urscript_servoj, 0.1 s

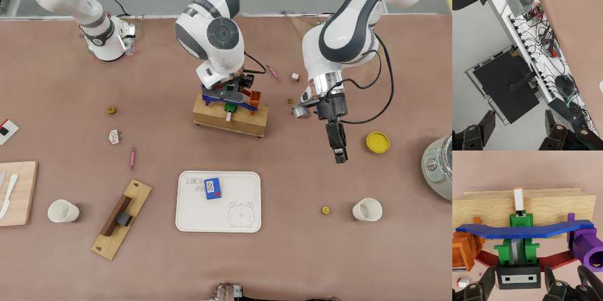R joints 44 22 11 -95 10 111 64, 328 20 226, -25 6 -97, -21 -98 0, 59. L joints -38 -1 8 -132 113 137 -13, 622 314 326, 94 19 -29, -35 45 -82, 60. Camera 852 20 1050, -33 -2 -94, -1 100 -2
servoj([0.7731, 0.3779, 0.1858, -1.6590, 0.1751, 1.9433, 1.1215]) # right
rq_move(75) # right
servoj([-0.6572, -0.0153, 0.1379, -2.3072, 1.9695, 2.3917, -0.2278]) # left
rq_move(73) # left

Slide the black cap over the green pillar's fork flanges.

servoj([0.7762, 0.3662, 0.1937, -1.6756, 0.1757, 1.9541, 1.1323]) # right
rq_move(73) # right
rq_move(74) # left
